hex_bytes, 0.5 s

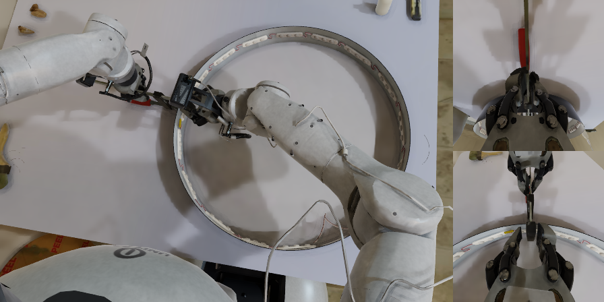R -262 767 327, -86 42 29, 32 0 95, 31. L -392 779 375, -13 99 5, 32 0 95, 2. Camera 845, -20 95 25, 98 20 0

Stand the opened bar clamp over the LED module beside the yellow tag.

7FC8267FE80380D80DFFF7EF8067FD7F97FC802FFF
